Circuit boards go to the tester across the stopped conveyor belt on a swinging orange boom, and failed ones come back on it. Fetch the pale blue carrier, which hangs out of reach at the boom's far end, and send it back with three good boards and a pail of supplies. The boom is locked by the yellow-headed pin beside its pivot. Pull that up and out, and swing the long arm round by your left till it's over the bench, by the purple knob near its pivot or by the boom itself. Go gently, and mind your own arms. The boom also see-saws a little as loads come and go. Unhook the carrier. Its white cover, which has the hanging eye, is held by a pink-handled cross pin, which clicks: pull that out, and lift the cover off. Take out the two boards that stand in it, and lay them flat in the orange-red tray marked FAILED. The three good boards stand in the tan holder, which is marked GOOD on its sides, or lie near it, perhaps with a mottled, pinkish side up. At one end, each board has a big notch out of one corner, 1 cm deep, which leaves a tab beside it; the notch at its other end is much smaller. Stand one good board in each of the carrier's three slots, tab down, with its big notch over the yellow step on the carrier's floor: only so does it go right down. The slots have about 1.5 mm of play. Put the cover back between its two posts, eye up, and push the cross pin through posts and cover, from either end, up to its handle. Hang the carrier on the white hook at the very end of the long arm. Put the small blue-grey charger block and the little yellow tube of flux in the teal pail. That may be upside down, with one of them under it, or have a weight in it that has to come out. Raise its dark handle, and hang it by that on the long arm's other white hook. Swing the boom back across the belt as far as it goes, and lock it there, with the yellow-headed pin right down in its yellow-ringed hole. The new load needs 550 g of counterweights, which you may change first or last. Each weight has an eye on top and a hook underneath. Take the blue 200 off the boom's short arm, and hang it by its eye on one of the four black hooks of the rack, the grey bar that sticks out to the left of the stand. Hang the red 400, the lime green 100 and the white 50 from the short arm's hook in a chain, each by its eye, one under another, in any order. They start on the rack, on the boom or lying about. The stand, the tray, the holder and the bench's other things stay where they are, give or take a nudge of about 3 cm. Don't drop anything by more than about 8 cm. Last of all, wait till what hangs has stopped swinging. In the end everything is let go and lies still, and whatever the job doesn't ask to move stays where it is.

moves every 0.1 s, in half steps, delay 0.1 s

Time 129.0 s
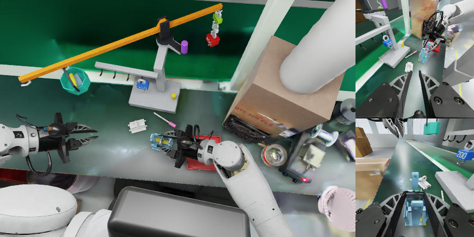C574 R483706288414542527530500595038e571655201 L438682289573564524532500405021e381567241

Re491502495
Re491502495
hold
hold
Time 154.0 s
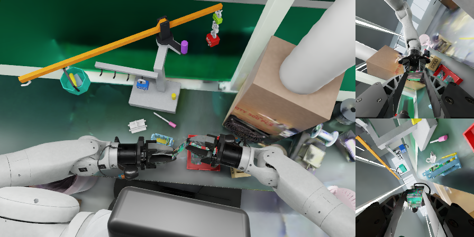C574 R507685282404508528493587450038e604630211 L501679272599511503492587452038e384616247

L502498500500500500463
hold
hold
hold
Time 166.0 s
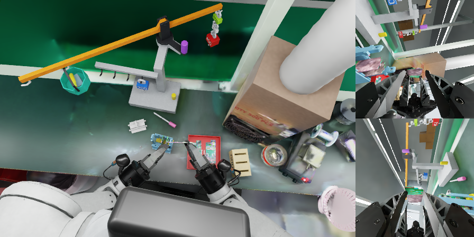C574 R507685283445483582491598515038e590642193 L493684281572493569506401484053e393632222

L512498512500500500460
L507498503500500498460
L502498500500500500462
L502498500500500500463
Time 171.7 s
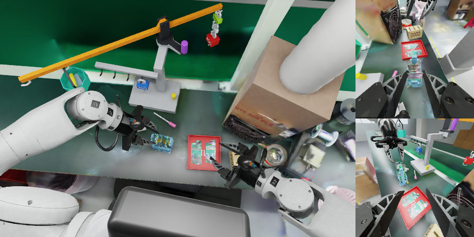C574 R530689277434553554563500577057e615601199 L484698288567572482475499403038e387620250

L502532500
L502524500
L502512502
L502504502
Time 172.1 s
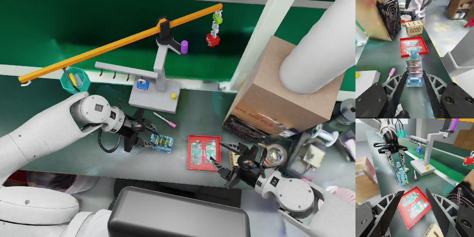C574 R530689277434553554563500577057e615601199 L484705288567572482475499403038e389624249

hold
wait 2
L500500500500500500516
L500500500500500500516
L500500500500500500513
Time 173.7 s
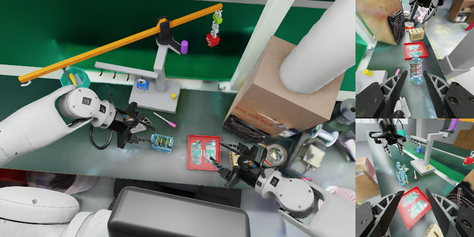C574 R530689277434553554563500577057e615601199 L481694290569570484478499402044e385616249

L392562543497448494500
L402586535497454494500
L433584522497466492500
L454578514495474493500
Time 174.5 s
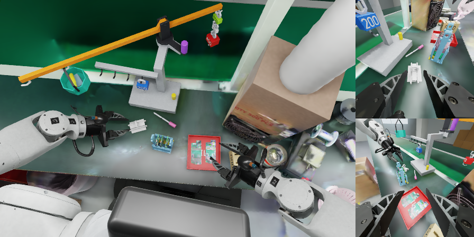C574 R530689277434553554563500577057e615601199 L456713305576562521526500403043e383614242

hold
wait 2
L509508503
L517518507
L530524507
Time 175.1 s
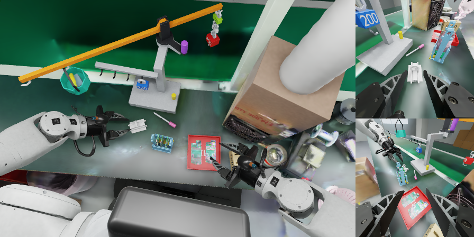C574 R530689277434553554563500577057e615601199 L456714305576562521527501404043e383616242

L534526510500498500500
L530520509
L523516506
L511508504500500500460
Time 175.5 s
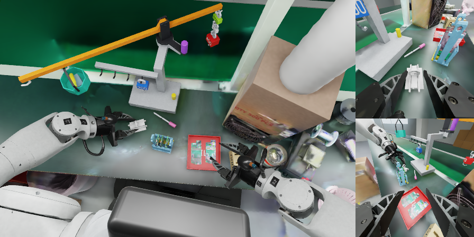C574 R530689277434553554563500577057e615601199 L462719307575562521527500404043e387623242

L504502501500500500460
L498500500500500500472
L498500500500500500475
L500502500500500500474
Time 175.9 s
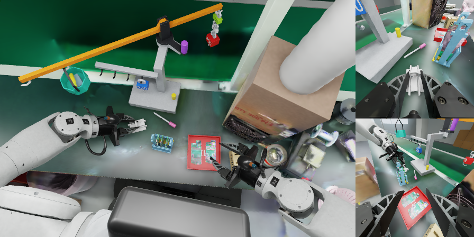C574 R530689277434553554563500577057e615601199 L463720307576562522527501404027e387623242

L500502500500500500474
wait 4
L500480500
L500462498
L496424489500506500490
L492400475500514500490
L489386457500526502490
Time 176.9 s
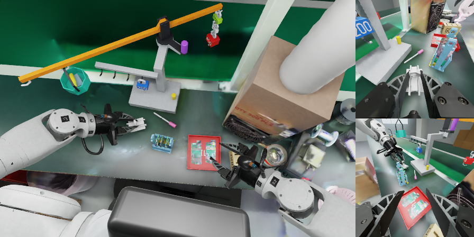C574 R530689277434553554563500577057e615601199 L464712306576561521526500403027e384618242

L490384441500534502490
L526398437500540502490
L558416437499544504490
L596446455500540500490
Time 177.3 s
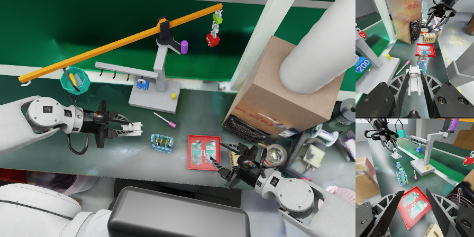C574 R530689277434553554563500577057e615601199 L466688294578562500500499400027e380596248

L613474475504536497490
L611492485503524491490
L590500495503518491490
L548516498501510496490e531572501
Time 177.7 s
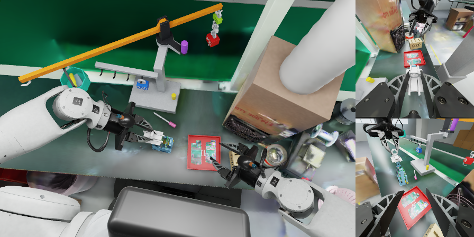C574 R530689277434553554563500577057e615601199 L485685287575563482477499403027e383613247

L521520505e520540497
L504514501
L502504498
hold
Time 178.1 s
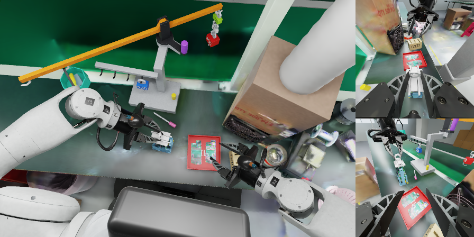C574 R530689277434553554563500577057e615601199 L489689288576562480475500403027e387621247

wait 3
L503502495
L503506493500498500490
L503512495
L499518496
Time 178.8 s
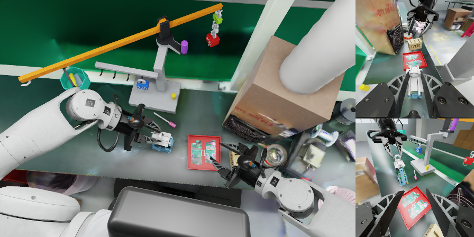C574 R530689277434553554563500577057e615601199 L489689287576562481475500403027e387622246

L500520500
L500520502
L502518500
L502518502
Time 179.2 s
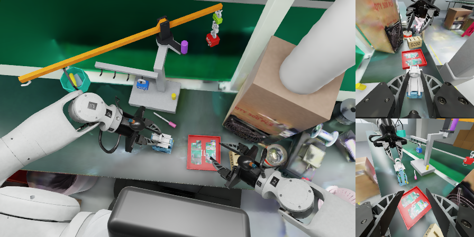C574 R530689277434553554563500577057e615601199 L489693287576562481475500403027e388624246

L500510502
hold
hold
hold
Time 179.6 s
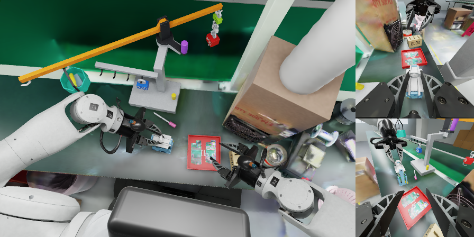C574 R530689277434553554563500577057e615601199 L489695286576562481475500403027e389625246

R490512510500500498473
R479522518499498496473
R462538537497496496485
R450552551497496494500
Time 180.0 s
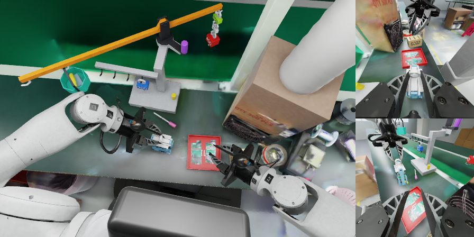C574 R528691278435554553563500578032e614605199 L489695287576562481475500403027e389625246

R436562566497496494500
R429572569495494493500
R433570568495494493500
R436564564495494495500
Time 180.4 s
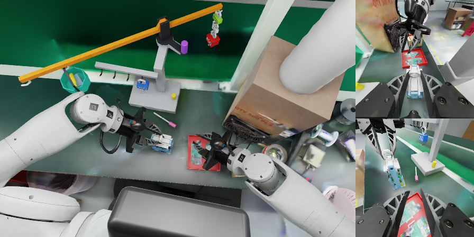C574 R514706291435560547559500581031e603631206 L489695287576562481475500403027e389625246

R448554552497496494500e438566543
R458544542497498494500e447550535
R473532529
R479524522498498498500
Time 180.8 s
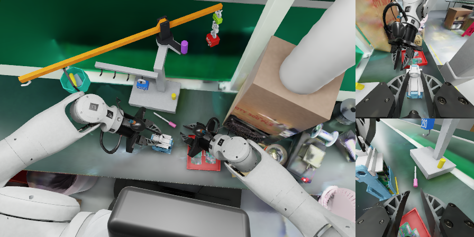C574 R504716301436563544557500582031e592643215 L489695287576562481475500403027e389625246

R490516510
R497506505
hold
hold
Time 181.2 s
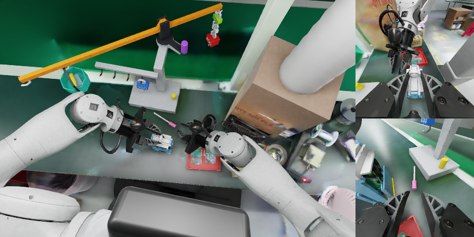C574 R502718303436564543556500583031e590645217 L489695287576562481475500403027e389625246

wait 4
R491508506
R484516511
R476522514
R474526517
R478522514
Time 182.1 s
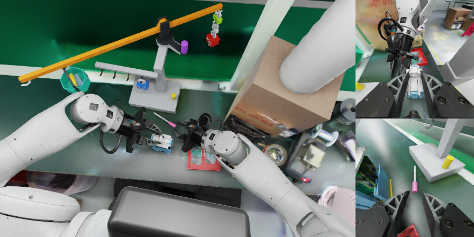C574 R498722305436564543556500583031e586648220 L489695287576562481475500403027e389625246

R484516513
R493508507500500500470
R499502504500500500470
R500500502502500500484
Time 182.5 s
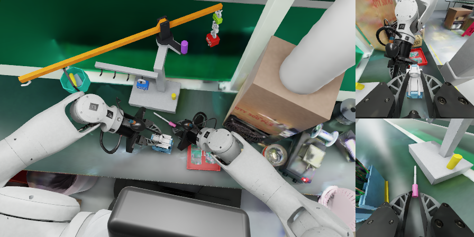C574 R495725307436564542556500583015e582650222 L489695287576562481475500403027e389625246

R500500500502500500489
R500500500500500500489
R500498500500500500489
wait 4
R500482500
R500464500
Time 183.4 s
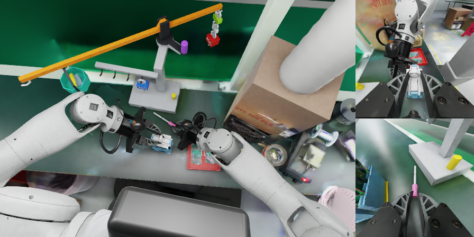C574 R495725307436564543555500583012e582650222 L489695287576562481475500403027e389625246

R513432492500496502490
R527410479500492502490
R552406463502486502490
R567408450502480502490
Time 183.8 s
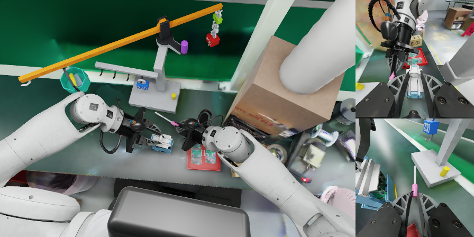C574 R499711303434564539552501586012e591643219 L489695287576562481475500403027e389625246

R586420445502478502490
R590426446505476503490e567414452
R589460438504476501490e551422453
R577488428502476502490
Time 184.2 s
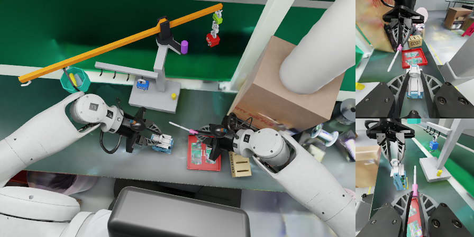C574 R514696293428563530539500592012e605629212 L489695287576562481475500403027e389625246

R545522431500482502490
R519544446500488502490
R490536467498492502490
R478516492
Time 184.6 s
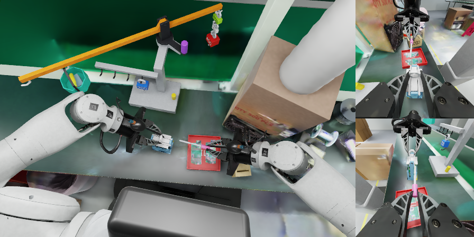C574 R524698280423560521525498597012e610620206 L489695287576562481475500403027e389625246

R482502501
R494498501
hold
hold
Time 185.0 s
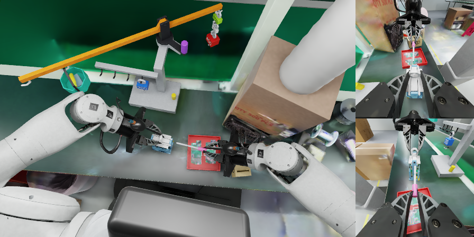C574 R522700279423560519524500597012e609622206 L489695287576562481475500403027e389625246

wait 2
R494500501
R488502500
R484500499
R486500498
R484500501
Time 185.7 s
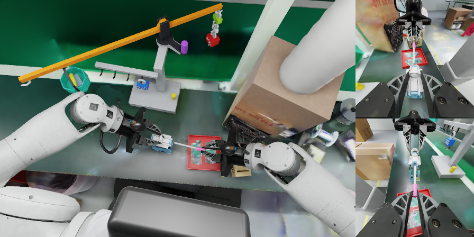C574 R520700279423561520524500597012e608623207 L489695287576562481475500403027e389625246

R480500503
R479498506
R481498505
R481498505
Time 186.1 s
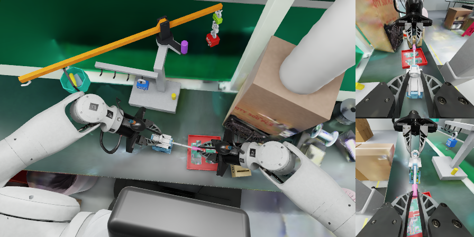C574 R516700280423561519524500597012e607625207 L489695287576562481475500403027e389625246

R479500506
R471500507
R465500508
R461498509
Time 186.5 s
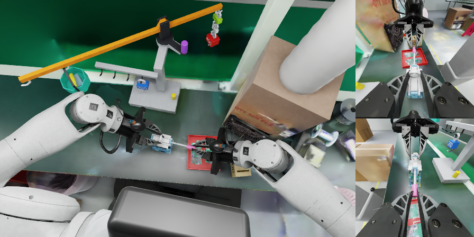C574 R511700281423561519524500597013e605629209 L489695287576562481475500403027e389625246

R461498509
R465498508
R467498508
R473498507
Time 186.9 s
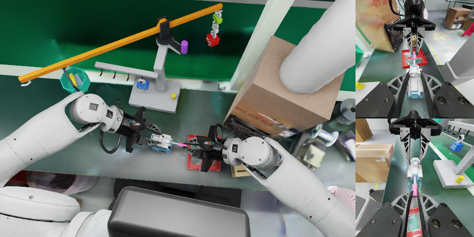C574 R504700283423561520524499597013e602633212 L489695287576562481475500403027e389625246

R476500504
R480500503
R480498503
R488498502e488514500
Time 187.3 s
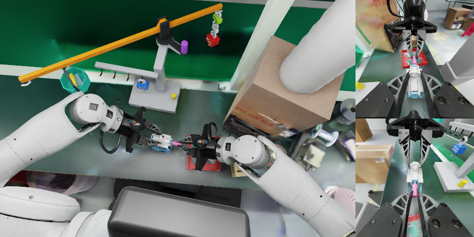C574 R500700284423561520524499597013e600636213 L489695287576562481475500403027e389625246

R494500501e491510497
hold
hold
hold
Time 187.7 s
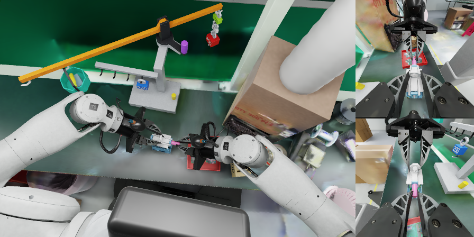C574 R499700284423561520524499597013e599637213 L489695287576562481475500403027e389625246

R498500498498500500519
R500500498500500500519
R500500500500500500514
hold
hold
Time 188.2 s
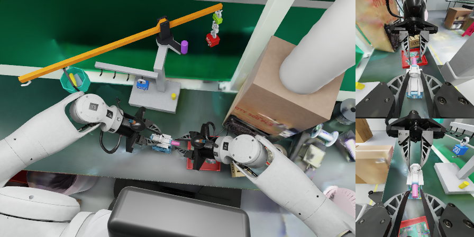C574 R498700284423560519524500597030e599637213 L489695287576562481475500403027e389625246

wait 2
R513490496
R525478494
R555468487500508502500
R574460481503518504500
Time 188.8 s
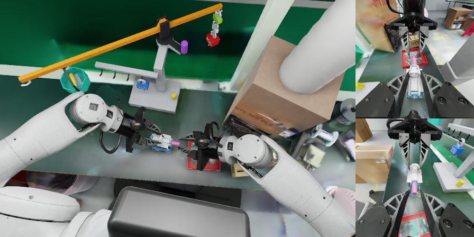C574 R503697283423560520525500597030e602633210 L489695287576562481475500403027e389625246

R593470476503534504500 L500480500
R595476472503546508500 L498460500
R582486468501540508500 L462440500502494500490
R566492468499532506500 L427430498502488500490
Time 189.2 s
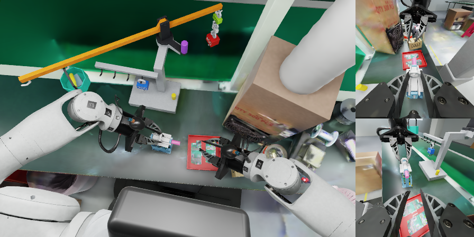C574 R521690281429555543550498586030e611614199 L488689287577561482477501403027e387619247

R547494480501524504500 L393440492499486504490
R520500486500510502500 L423474487497492507490
R512500490498508502500 L419484479496494511490
R509498494 L445476487498492502490
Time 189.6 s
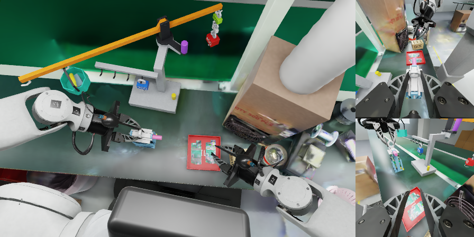C574 R530689278434553553562499578030e615603198 L474677287580560490486502401027e380587250

R503500493 L404476494498490511490
L387454501498482502490
L363454515501476508490
L359456518501474506490
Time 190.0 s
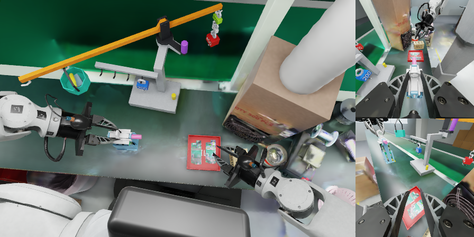C574 R531689277435553554564500577030e615601198 L459671285580560495494500400027e387562257

L359460520501474504490
L362462522501472506490
L365466529501472504490
L364470533501474504490e486504464
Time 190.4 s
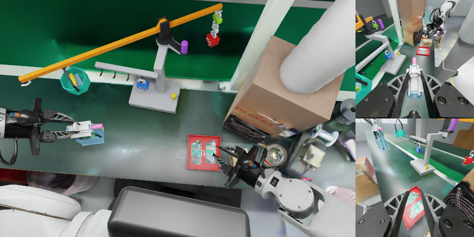C574 R531689277435553554564500577030e615601198 L428661290578561513516500401027e392550253

L366476547501474504490e471524458
L373478564502474502490
L387488576504476501490
L396498581502478502490
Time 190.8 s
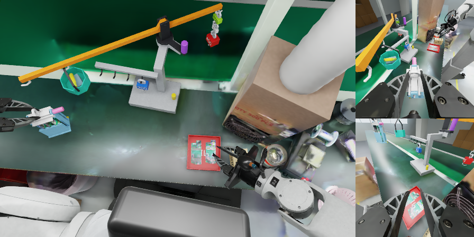C574 R531689277435553554564500577030e615601198 L402656300574562526534499406027e388554248

L423498574502484500490e468562489
L443494569504488499490e474556490
L484484547504492499490
L511480529
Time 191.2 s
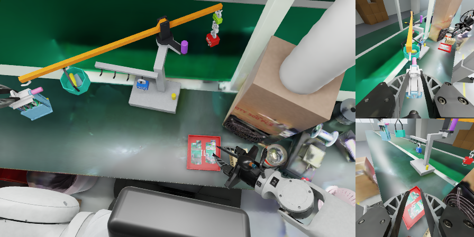C574 R531689277435553554564500577030e615601198 L388655313570562534544500410027e383564247

L514486512
L503492506
hold
hold
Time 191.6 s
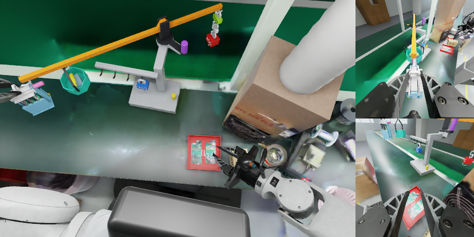C574 R531689277435553554564500577030e615601198 L389654316570562535545500411027e384563247

hold
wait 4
L507498503
L513496506
L520498509
